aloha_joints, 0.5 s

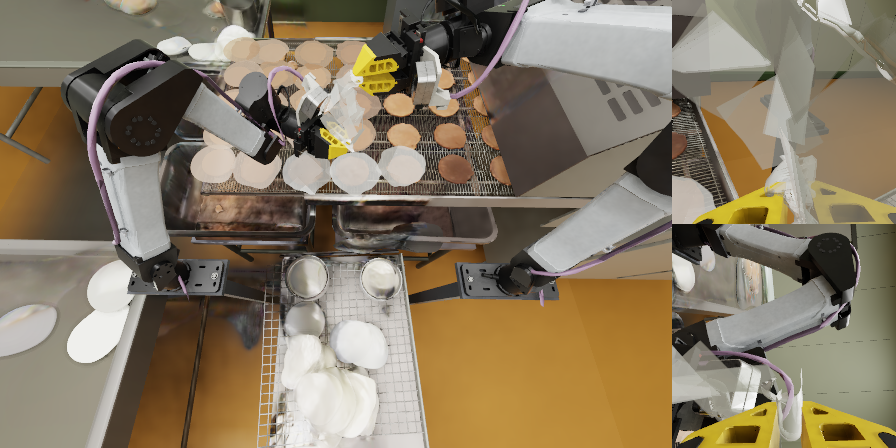R joints 30 103 81 -13 -82 -119, 273 -22 664, -40 91 -8, 6 11 99, 8. L joints -35 125 58 85 84 -28, 241 1 534, -49 -87 3, -86 48 18, 8. Camera -78 11 926, 36 1 -93, 1 -100 0
[-0.612, 2.187, 1.008, 1.490, 1.463, -0.492, 0.09, 0.527, 1.797, 1.420, -0.223, -1.430, -2.069, 0.09]

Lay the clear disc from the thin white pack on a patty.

[-0.614, 2.197, 0.989, 1.464, 1.480, -0.476, 0.00, 0.529, 1.796, 1.412, -0.210, -1.427, -2.069, 0.00]
